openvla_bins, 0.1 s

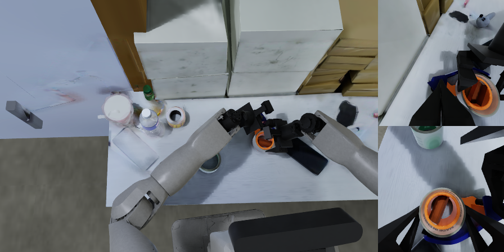R 299 55 1240, -57 31 76, -15 -95 27, 83. L 277 -32 1240, 68 -6 73, 37 89 -27, 0. Camera 1253, 0 -27 -96

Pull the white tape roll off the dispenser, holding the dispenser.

128 126 127 128 128 128 199 128 128 127 128 128 128 0
